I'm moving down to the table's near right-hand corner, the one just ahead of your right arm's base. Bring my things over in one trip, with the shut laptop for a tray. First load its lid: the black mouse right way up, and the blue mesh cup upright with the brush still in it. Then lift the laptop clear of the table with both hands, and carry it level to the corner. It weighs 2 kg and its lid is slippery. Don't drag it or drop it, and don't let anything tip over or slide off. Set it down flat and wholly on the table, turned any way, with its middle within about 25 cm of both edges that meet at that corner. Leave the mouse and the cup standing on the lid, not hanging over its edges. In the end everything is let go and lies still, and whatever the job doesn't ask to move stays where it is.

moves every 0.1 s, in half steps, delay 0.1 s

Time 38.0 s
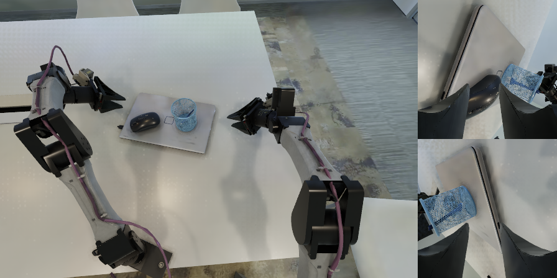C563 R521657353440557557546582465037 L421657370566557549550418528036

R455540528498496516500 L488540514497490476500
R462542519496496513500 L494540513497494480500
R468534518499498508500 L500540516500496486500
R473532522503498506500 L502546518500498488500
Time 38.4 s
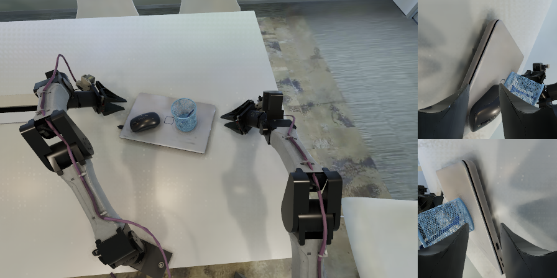C563 R516665358437554556540584464037 L420664373567554551544416531036

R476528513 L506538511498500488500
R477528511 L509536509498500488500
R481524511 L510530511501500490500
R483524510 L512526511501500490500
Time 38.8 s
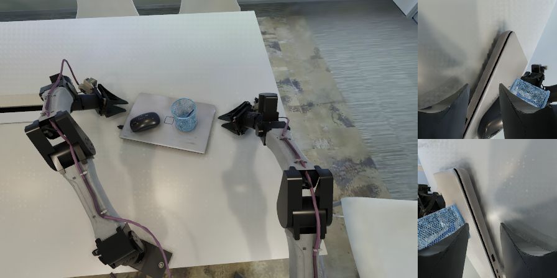C563 R514669360436553556539585465037 L419669375567553552543415532036

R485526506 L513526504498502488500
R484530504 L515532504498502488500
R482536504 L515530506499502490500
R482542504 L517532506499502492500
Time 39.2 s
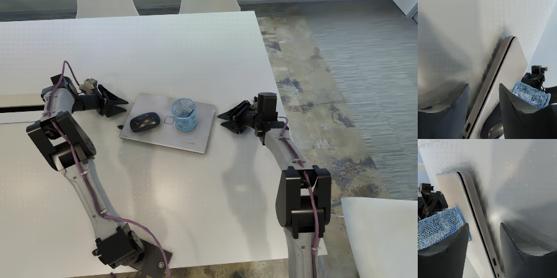C563 R513669361436551557538586466036 L418671376567552553541415532036

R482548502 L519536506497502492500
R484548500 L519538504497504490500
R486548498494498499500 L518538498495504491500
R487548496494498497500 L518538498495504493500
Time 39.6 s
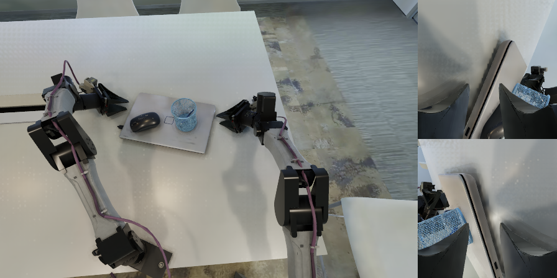C563 R512669362435549557537587468036 L418670377567551554541414530035

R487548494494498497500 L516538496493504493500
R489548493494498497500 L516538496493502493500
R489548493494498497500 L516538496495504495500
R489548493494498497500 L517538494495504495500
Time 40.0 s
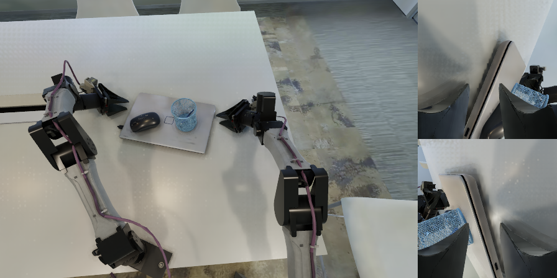C563 R512669362434549557537587468036 L419670378568550554540414530035

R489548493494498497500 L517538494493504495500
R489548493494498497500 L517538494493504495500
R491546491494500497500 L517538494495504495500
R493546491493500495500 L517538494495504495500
